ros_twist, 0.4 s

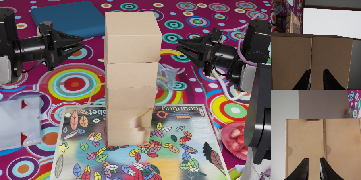R 426 -182 315, 47 88 -1, -3 0 -100, 13. L 444 81 308, 35 -94 -2, 6 0 100, 13. Camera -249 5 714, 77 -9 -63, -7 -100 5

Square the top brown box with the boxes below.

right_twist: {linear: {x: -0.068, y: -0.065, z: -0.083}, angular: {x: 0.00, y: 0.00, z: -0.25}}
right_gripper: {position: 0.023}
left_twist: {linear: {x: -0.033, y: 0.084, z: -0.082}, angular: {x: -0.01, y: 0.00, z: 0.14}}
left_gripper: {position: 0.022}
